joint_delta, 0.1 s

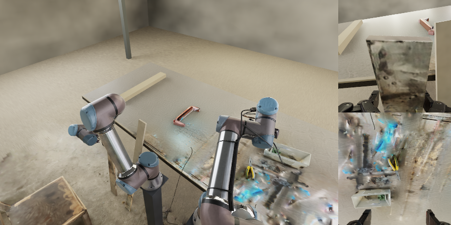R joints -71 -53 -113 -77 81 16, 373 -261 477, 49 0 -87, -2 100 -1, 87. L joints 178 -65 119 -146 -144 278, 96 719 143, 81 0 -59, -10 -99 -14, 71. Camera -516 -347 1220, 62 48 -62, 61 -79 0

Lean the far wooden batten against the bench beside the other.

R500500500500500500501 L472499513458521456462
